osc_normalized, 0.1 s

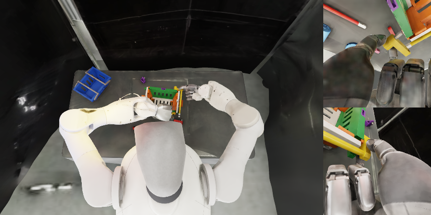R 544 -126 91, 15 97 -17, 4 17 98, 16, tips -45 -81 196, -43 -105 196, -25 -77 96, -5 -80 91, 13 -87 82. L 358 -34 127, 25 -16 -95, -3 -99 16, 15, tips -42 83 193, -42 107 193, -25 77 98, -4 79 93, 14 85 83. Camera 47 2 1210, 32 -1 -95, -3 -100 0

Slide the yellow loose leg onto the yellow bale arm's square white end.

[0.000, 0.000, 0.000, 0.000, 0.000, 0.000, 1.00, 0.000, 0.000, 0.000, 0.000, 0.000, 0.000, 0.000, 0.000, 0.000, 0.000, 0.000, 0.000, 0.000, 0.000, 0.000, -0.036, -0.061, -0.051, -0.011, -0.014, -0.082, 1.00, 0.000, 0.000, 0.000, 0.000, 0.000, 0.000, 0.000, 0.000, 0.000, 0.000, 0.000, 0.000, 0.000, 0.000, 0.000]
